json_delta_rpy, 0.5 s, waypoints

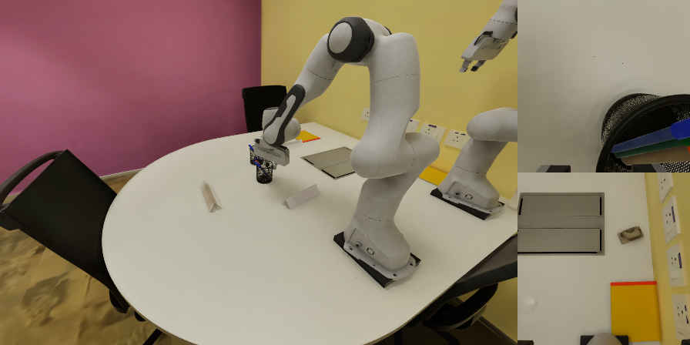R 157 -310 537, 26 0 -97, 0 -100 0, 78. L 504 407 101, 0 0 -100, 94 35 0, 32. Camera -300 884 602, 77 -39 -50, -45 -89 0

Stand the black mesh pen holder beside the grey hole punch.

{"right": {"position": {"x": -0.5, "y": 0.3, "z": -0.2}, "rotation": {"roll": 0.1, "pitch": 0.1, "yaw": 0.0}}, "left": {"position": {"x": 1.3, "y": -0.3, "z": -14.3}, "rotation": {"roll": -0.4, "pitch": -0.1, "yaw": 0.1}, "grip": 0.00}}
